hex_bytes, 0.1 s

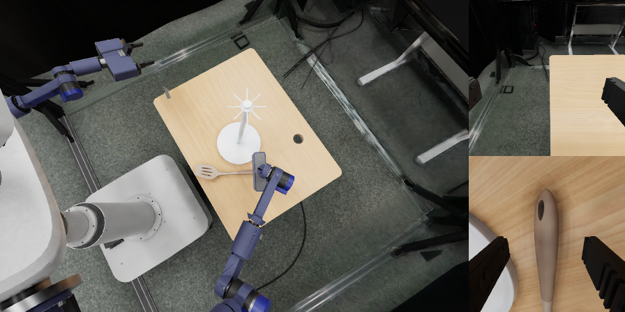R 100 977 143, 0 99 14, 5 13 -99, 47. L -341 746 568, 79 34 51, 54 3 -84, 82. Camera 1027, 0 98 22, 100 0 0

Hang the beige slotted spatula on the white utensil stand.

7F27FB8257C87F6807716800800800800800800008
